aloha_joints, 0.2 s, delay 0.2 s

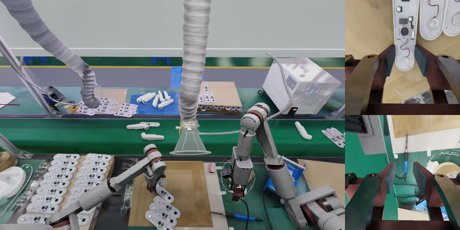R joints 133 -83 -115 -104 42 149 -37, 345 -221 185, -20 -7 -98, 97 -12 -19, 32. L joints -103 -96 150 -96 -9 107 66, 433 78 14, 0 -1 -100, -78 62 -1, 33. Torso joints 644. Base. Camera 112 1 812, 72 1 -70, 1 -100 0
[-1.801, -1.672, 2.625, -1.677, -0.158, 1.865, 1.145, 0.42, 2.324, -1.452, -2.004, -1.806, 0.724, 2.596, -0.642, 0.41, 0.644, 0.000, 0.000, 0.000]

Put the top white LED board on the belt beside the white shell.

[-1.811, -1.681, 2.617, -1.702, -0.174, 1.917, 1.144, 0.00, 2.324, -1.452, -2.004, -1.806, 0.724, 2.596, -0.642, 0.43, 0.644, 0.000, 0.000, 0.000]
